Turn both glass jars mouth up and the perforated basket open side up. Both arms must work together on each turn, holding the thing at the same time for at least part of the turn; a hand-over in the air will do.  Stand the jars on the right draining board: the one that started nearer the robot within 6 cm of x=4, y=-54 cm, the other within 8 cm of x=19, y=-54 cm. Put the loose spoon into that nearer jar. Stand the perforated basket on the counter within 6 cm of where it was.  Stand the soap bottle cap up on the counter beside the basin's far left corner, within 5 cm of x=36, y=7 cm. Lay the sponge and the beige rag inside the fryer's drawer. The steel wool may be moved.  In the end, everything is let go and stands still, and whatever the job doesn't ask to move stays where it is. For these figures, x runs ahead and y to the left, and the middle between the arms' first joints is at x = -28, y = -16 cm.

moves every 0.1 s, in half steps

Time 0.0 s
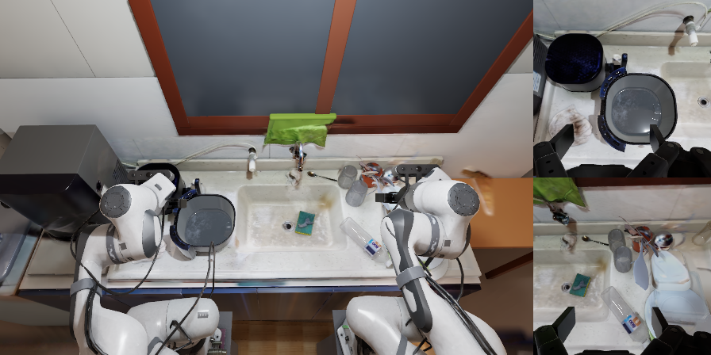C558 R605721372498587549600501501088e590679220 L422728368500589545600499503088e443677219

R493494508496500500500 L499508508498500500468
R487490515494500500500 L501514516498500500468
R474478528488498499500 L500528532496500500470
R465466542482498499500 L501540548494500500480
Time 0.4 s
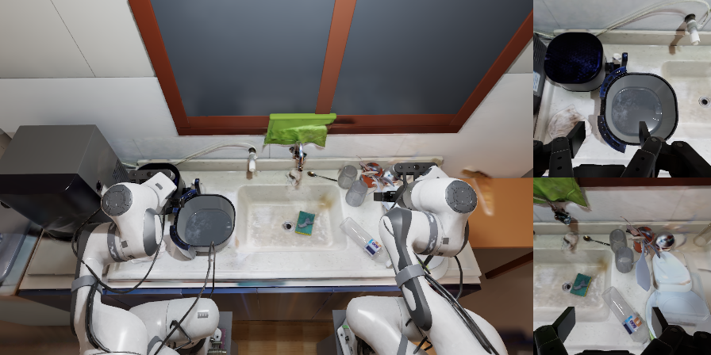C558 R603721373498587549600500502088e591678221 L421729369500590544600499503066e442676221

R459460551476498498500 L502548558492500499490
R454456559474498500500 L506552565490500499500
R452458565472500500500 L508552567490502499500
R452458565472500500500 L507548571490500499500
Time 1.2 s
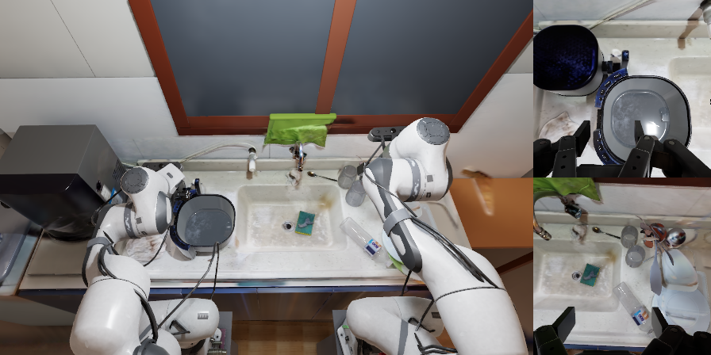C558 R590710387500596529600498506088e592658247 L421746384499593537600500502056e439658245

R452454563472500502500 L509542575490498497500
R450454563474500500500 L509542577490498497500
R450454563474500500500 L511544577492498497500
R448454563474500500500 L511544577492498497500
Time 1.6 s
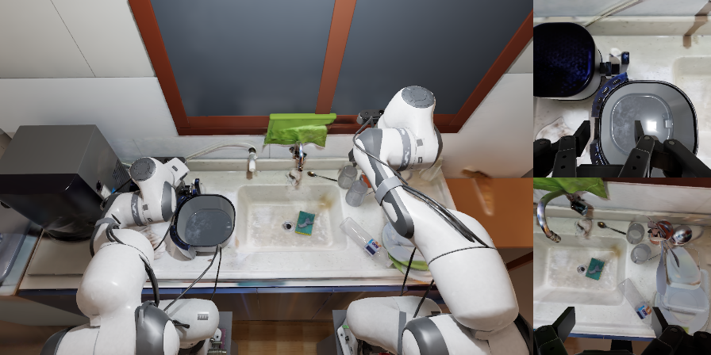C558 R584705394500598518600498508088e592653262 L421754392499595532600501501056e437653259

R448452563474500500500 L511544577492498497500
R448452565474500502500 L511544577492498497500
R448452565474500502500 L509544577492498497500
R448452565474500502500 L509546577492498497500
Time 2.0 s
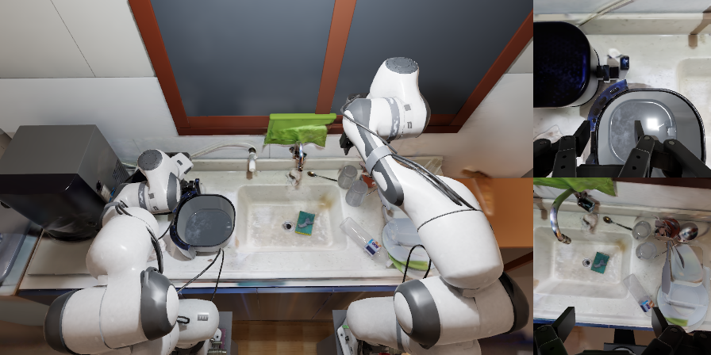C558 R577699402501600507599498510088e590650278 L421761400499596528600501501056e436650274

R463464550480500501500 L509546577492498497500
R474474534488502501500 L509546579494498498500
R487482519492502501500 L511546579494498498500
R493484508496504502500 L511548579494498498500
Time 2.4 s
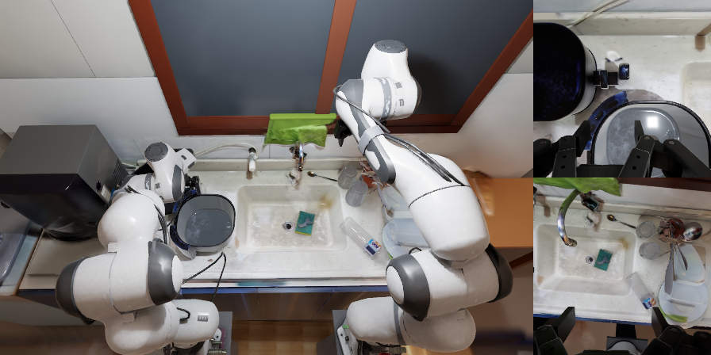C558 R574697407501600502599499511088e589650289 L421768408499597524600501501056e436650287

R494484500 L511548577492498497500
R494486498 L509548577492498497500
R494490500 L509544575494498498500
R494496502 L509538569494498498500
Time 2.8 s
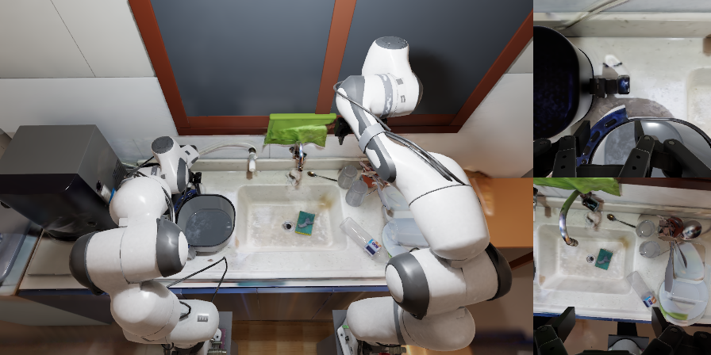C558 R573695407501600501600499510088e589650290 L421776417499598519600501502056e436653302

R496502504 L510532559
R500504502 L511518545
L512512537498500498500
L510508533
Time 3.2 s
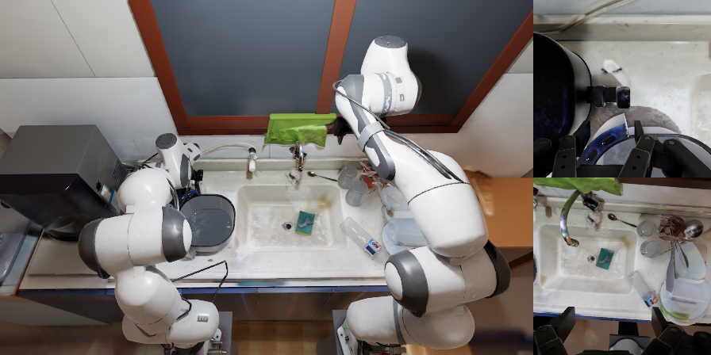C558 R573696407501600500600499509088e589650291 L421781422499598518600501502056e436656309

L510506531498498498500
L510506529
L512508527
L512508527496498498500
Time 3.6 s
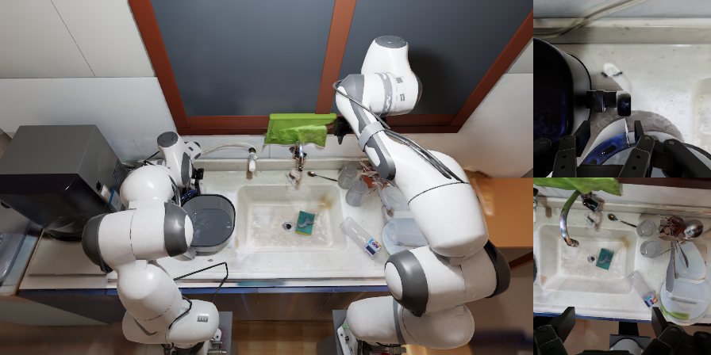C558 R573695407500600500600500509088e589650291 L421783425499599517600501501056e436657313

L512506525
L513502521
L513498515
L513496509
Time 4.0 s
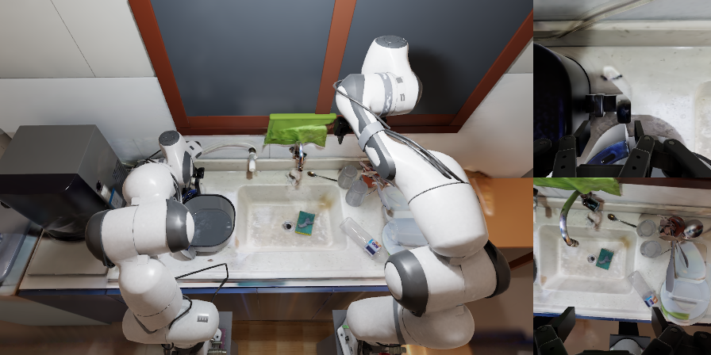C558 R573695407500600500600500509088e589650291 L421784427498599517600501501056e436658315

L514494507
L512494505
L506496502
hold
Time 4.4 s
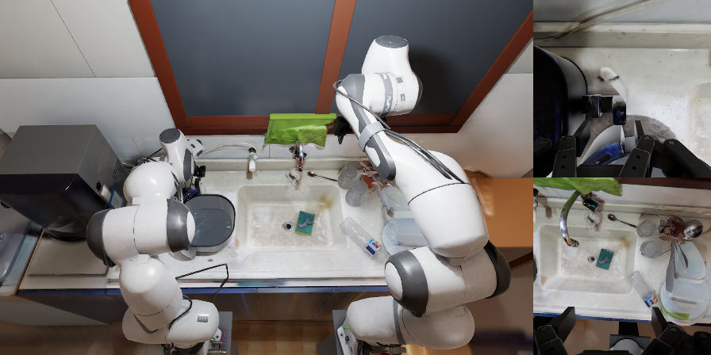C558 R573695407500600500600500509088e589650291 L423783428499599516600500502056e436658315

hold
hold
hold
hold
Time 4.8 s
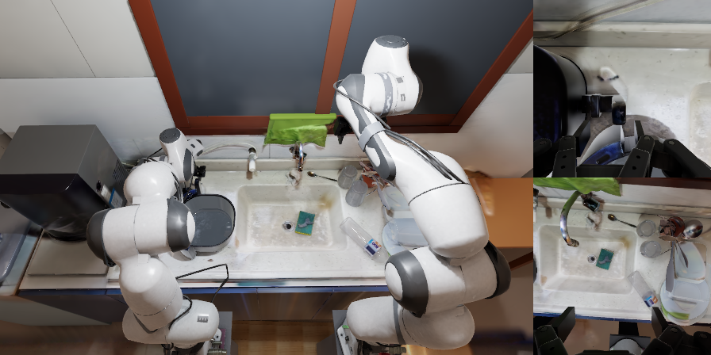C558 R573695407500600500600500509088e589650291 L423783427500599516600500502056e437658316

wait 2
L500508502
L502516504500502500500
L506536506
L507552513502504500500
L507562516
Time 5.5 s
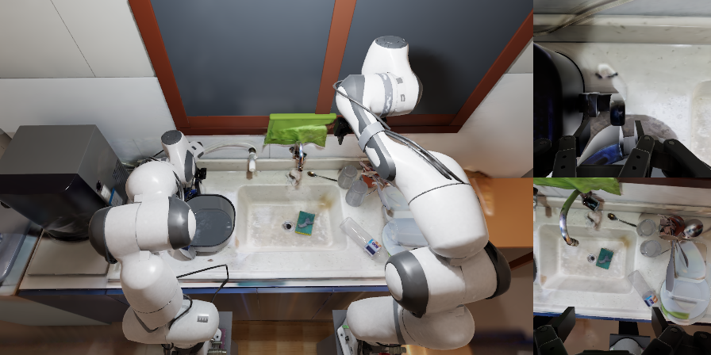C558 R573695407501600500600499509088e589650290 L423788427500599514600500503056e437660318

L505562520504504500500
L501550520504504500500
L499540520504506500500
L499532520506506500500
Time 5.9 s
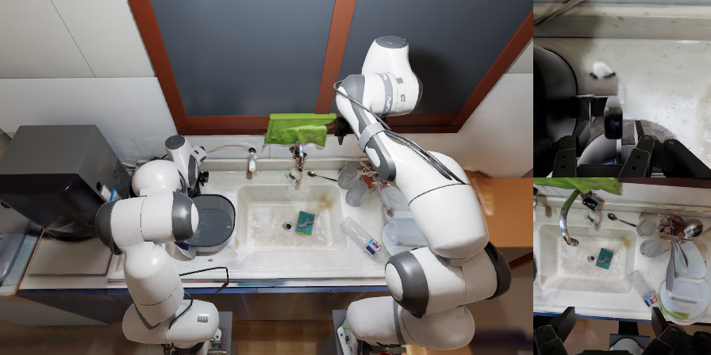C558 R573695407501600500600499509088e589650290 L424796428500599513600500503056e437663323

L499526518506506500500
L499524516506504500500
L499516514506504500500
L497516514506504500500
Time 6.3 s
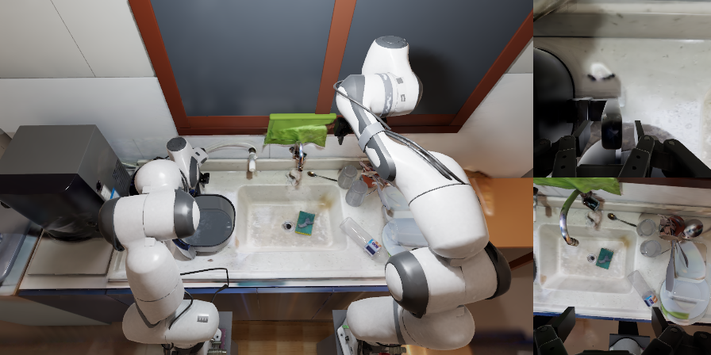C558 R573695407501600500600499509088e589650290 L424799429500599513600500502056e437664326

L497516514506504500500
L499518514506504500500
L499514514506506500500
L499510512506506500500
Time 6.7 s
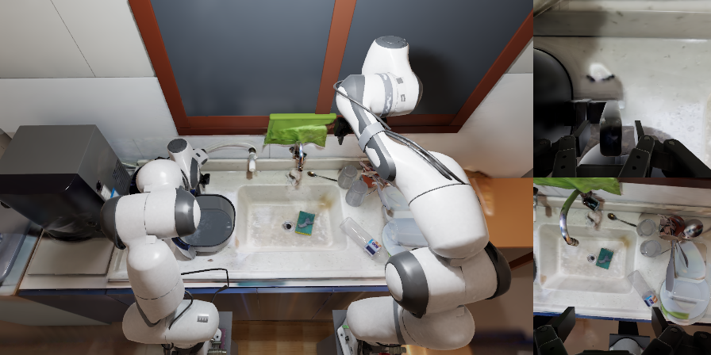C558 R573695407501600500600499509088e589650290 L424801429500599513600500502056e437665327

L497504512504504500500
L497502510504504500500
L497500510506504500500
L497500508504504500460
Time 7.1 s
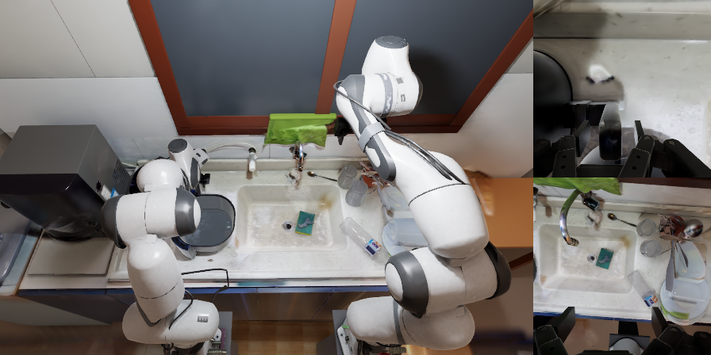C558 R573695407501600500600499509088e589650290 L424802430500599514600500502054e437666328

L498502506504504500460
L498502502502502500460
L500502502502502500460
L500502500502502500467
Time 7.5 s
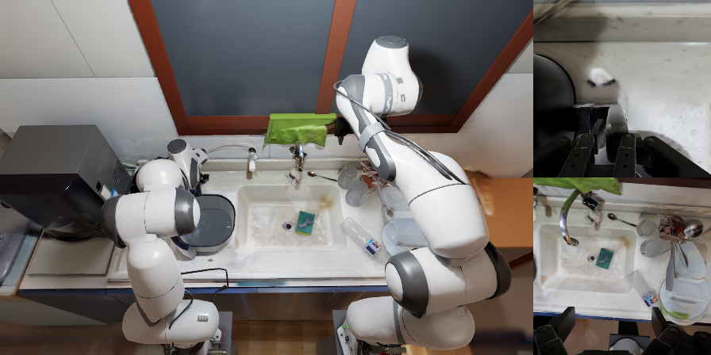C558 R573695407501600500600499509088e589650290 L423802431500599515600500501025e436666328

L504500498500500500476
L504502496500500500476
L502502496500500500476
L502502496
L502502496
L502502496
L502502496
L502502496
L502502496
L502502496
L500502496
L500502496
L502486498
L502472500
L502442502
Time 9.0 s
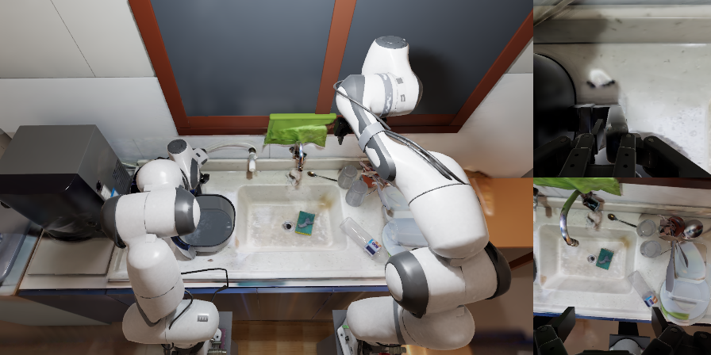C558 R573695407500600500600499509088e589650290 L424801431500599516600500500024e436665328

L502414506
L500408506
L495386508
L493372510
